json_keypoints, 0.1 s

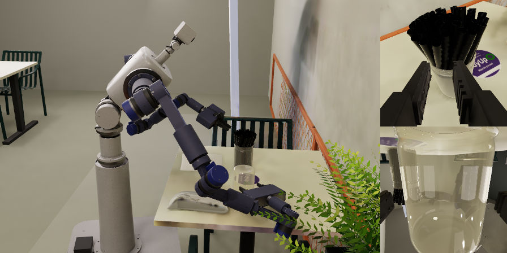R 569 -325 70, -30 95 -11, -95 -30 0, 82. L 550 68 201, 72 -55 -42, -65 -75 -15, 17. Base. Camera 125 -1829 912, 11 93 -34, 99 -12 0
{"right": {"points": [605.4, -438.8, 82.9, 617.7, -309.8, 69.6, 520.9, -340.5, 70.1]}, "left": {"points": [463.2, 133.4, 251.4, 538.1, 54.2, 197.9, 562.1, 81.8, 203.5]}, "base": [0.0, 0.0, 0.000]}

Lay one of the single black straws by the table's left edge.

{"right": {"points": [605.0, -438.7, 82.7, 617.7, -309.6, 69.4, 520.4, -340.3, 69.8]}, "left": {"points": [472.7, 128.7, 246.6, 547.2, 49.3, 192.8, 571.3, 76.9, 198.3]}}
